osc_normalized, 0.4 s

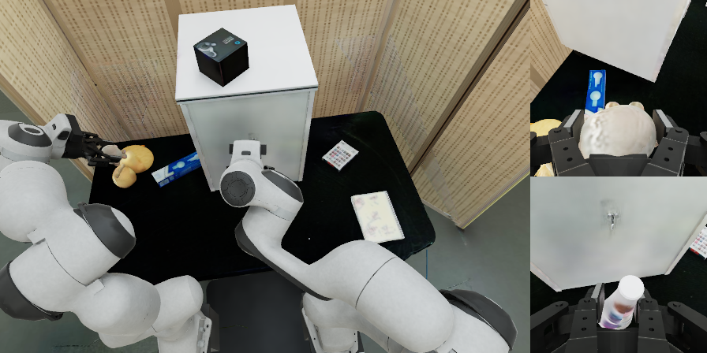R 351 -38 414, 63 -10 -77, -16 -99 0, 26. L 495 409 377, 31 -60 -74, -89 -46 0, 63. Camera -158 -39 1191, 52 -4 -85, -11 -99 -2

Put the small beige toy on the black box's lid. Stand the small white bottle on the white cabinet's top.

[0.006, -0.244, 0.475, -0.001, -0.003, 0.155, 1.00, 0.068, -0.260, 0.483, 0.002, -0.001, 0.087, 0.45]
